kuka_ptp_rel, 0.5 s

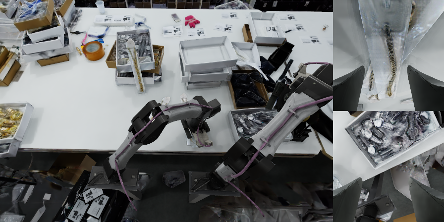R joints -46 83 100 -78 -11 -18, 219 -424 283, 47 -21 -86, -43 -90 -1, 69. L joints -57 131 105 -64 -1 101, 274 -124 19, 2 1 -100, -38 93 1, 64. Camera -153 -22 878, 51 3 -86, 5 -100 0

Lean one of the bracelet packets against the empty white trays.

R: GRIP(69.6)
L: PTP_REL {A1 0.04, A2 -0.19, A3 0.28, A4 -0.50, A5 0.00, A6 0.04}
L: GRIP(64.0)
